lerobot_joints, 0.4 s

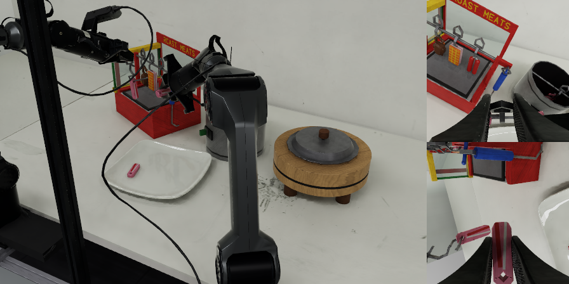R joints 37 115 -97 47 33 29, 391 117 204, 31 76 -57, -21 -53 -82, 17. L joints -10 70 -54 -12 18 -8, 380 230 279, 86 -18 -48, -2 -95 32, 21. Camera -546 -541 711, 76 42 -50, 49 -87 0
{"right_j1.pos": 36.8, "right_j2.pos": 115.5, "right_j3.pos": -97.0, "right_j4.pos": 46.7, "right_j5.pos": 33.3, "right_j6.pos": 29.4, "right_grip.pos": 17, "left_j1.pos": -9.5, "left_j2.pos": 69.6, "left_j3.pos": -54.3, "left_j4.pos": -12.1, "left_j5.pos": 17.5, "left_j6.pos": -8.2, "left_grip.pos": 21}

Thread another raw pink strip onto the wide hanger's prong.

{"right_j1.pos": 37.4, "right_j2.pos": 117.1, "right_j3.pos": -101.8, "right_j4.pos": 48.1, "right_j5.pos": 29.1, "right_j6.pos": 44.9, "right_grip.pos": 0, "left_j1.pos": -9.5, "left_j2.pos": 69.6, "left_j3.pos": -54.3, "left_j4.pos": -12.1, "left_j5.pos": 17.5, "left_j6.pos": -8.2, "left_grip.pos": 0}
